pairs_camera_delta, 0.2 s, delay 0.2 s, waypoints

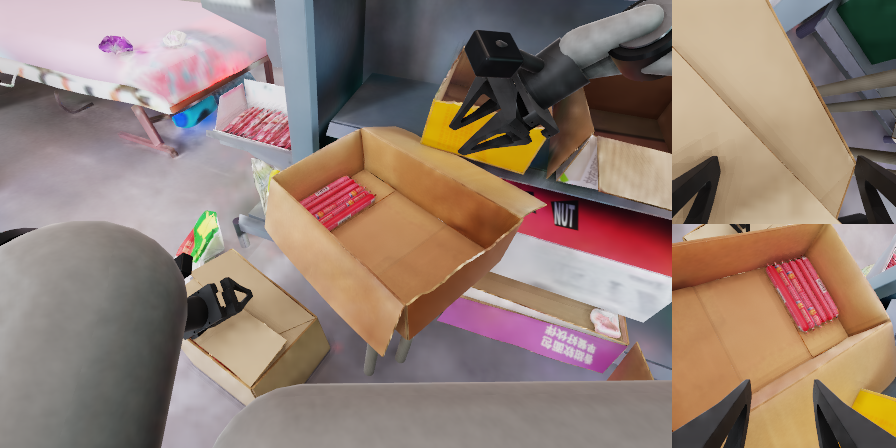R 169 -117 440, -60 40 69, -14 -90 41, 39. L -209 160 667, 42 5 91, 79 -51 -34, 86. Base. Camera 901, 0 -69 -72

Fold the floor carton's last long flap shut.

R: position x=+0 y=+0 z=-1 rotation rx=+0.2 ry=+0.3 rz=-0.1 grip=+1 | L: position x=+0 y=-5 z=-2 rotation rx=+0.1 ry=-0.2 rz=+0.2 grip=+1 | base forward=+0 left=+0 turn_left=+0.0
